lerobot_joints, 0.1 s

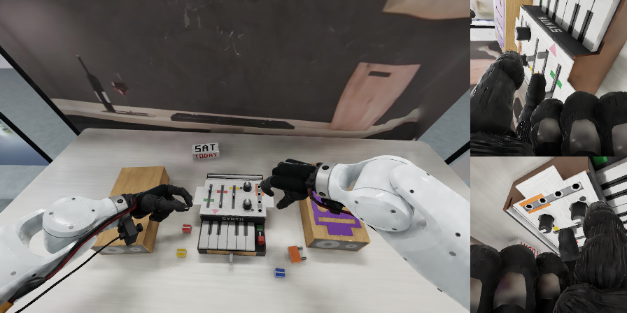R joints -74 -45 61 -113 -46 -17 38, 414 -110 174, -24 36 -90, -90 -42 7, 23, tips -4 -125 183, -9 -165 182, -4 -125 121, 9 -128 111, 20 -126 100. L joints 77 -34 -48 -100 -33 11 -12, 412 114 149, 2 -100 4, 67 -1 -74, 18, tips 5 126 184, -1 162 182, 1 124 124, 13 124 111, 23 124 101. Camera 162 -14 613, 67 1 -74, 1 -100 -1
{"right_j1.pos": -73.9, "right_j2.pos": -44.9, "right_j3.pos": 60.5, "right_j4.pos": -112.7, "right_j5.pos": -45.9, "right_j6.pos": -17.0, "right_j7.pos": 37.7, "right_grip.pos": 24, "right_thumb_x.pos": -4.3, "right_thumb_y.pos": -124.7, "right_thumb_z.pos": 182.7, "right_index_x.pos": -8.8, "right_index_y.pos": -164.5, "right_index_z.pos": 182.3, "right_middle_x.pos": -3.8, "right_middle_y.pos": -125.1, "right_middle_z.pos": 120.8, "right_ring_x.pos": 8.7, "right_ring_y.pos": -127.5, "right_ring_z.pos": 110.6, "right_little_x.pos": 19.8, "right_little_y.pos": -125.6, "right_little_z.pos": 100.4, "left_j1.pos": 76.9, "left_j2.pos": -33.8, "left_j3.pos": -48.4, "left_j4.pos": -100.3, "left_j5.pos": -33.4, "left_j6.pos": 10.8, "left_j7.pos": -11.9, "left_grip.pos": 20, "left_thumb_x.pos": 5.0, "left_thumb_y.pos": 125.8, "left_thumb_z.pos": 183.6, "left_index_x.pos": -0.6, "left_index_y.pos": 162.4, "left_index_z.pos": 182.2, "left_middle_x.pos": 1.1, "left_middle_y.pos": 124.5, "left_middle_z.pos": 124.0, "left_ring_x.pos": 12.8, "left_ring_y.pos": 124.4, "left_ring_z.pos": 111.0, "left_little_x.pos": 23.3, "left_little_y.pos": 123.9, "left_little_z.pos": 101.3}

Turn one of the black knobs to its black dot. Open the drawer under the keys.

{"right_j1.pos": -73.9, "right_j2.pos": -44.9, "right_j3.pos": 60.5, "right_j4.pos": -112.7, "right_j5.pos": -45.9, "right_j6.pos": -17.0, "right_j7.pos": 37.7, "right_grip.pos": 27, "right_thumb_x.pos": -4.1, "right_thumb_y.pos": -124.7, "right_thumb_z.pos": 182.6, "right_index_x.pos": -8.8, "right_index_y.pos": -164.5, "right_index_z.pos": 182.3, "right_middle_x.pos": -3.8, "right_middle_y.pos": -125.1, "right_middle_z.pos": 120.8, "right_ring_x.pos": 8.7, "right_ring_y.pos": -127.5, "right_ring_z.pos": 110.6, "right_little_x.pos": 19.8, "right_little_y.pos": -125.6, "right_little_z.pos": 100.4, "left_j1.pos": 73.3, "left_j2.pos": -32.8, "left_j3.pos": -45.9, "left_j4.pos": -99.0, "left_j5.pos": -22.0, "left_j6.pos": 2.2, "left_j7.pos": -15.2, "left_grip.pos": 23, "left_thumb_x.pos": 5.5, "left_thumb_y.pos": 126.3, "left_thumb_z.pos": 183.3, "left_index_x.pos": -0.3, "left_index_y.pos": 162.0, "left_index_z.pos": 181.9, "left_middle_x.pos": 1.1, "left_middle_y.pos": 124.5, "left_middle_z.pos": 124.0, "left_ring_x.pos": 12.8, "left_ring_y.pos": 124.4, "left_ring_z.pos": 111.0, "left_little_x.pos": 23.3, "left_little_y.pos": 123.9, "left_little_z.pos": 101.3}
